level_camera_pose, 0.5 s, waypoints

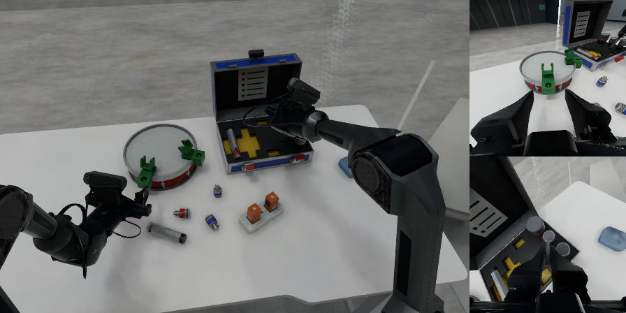R 166 608 634, 22 74 64, 82 21 -53, 8. L -228 635 442, 19 41 89, 98 0 -21, 57. Camera 723, 1 76 65, 100 -2 0
R541652408522574564582521447008 L443659360519541589598500479057

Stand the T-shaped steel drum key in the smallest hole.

R542655408522574564582521447000
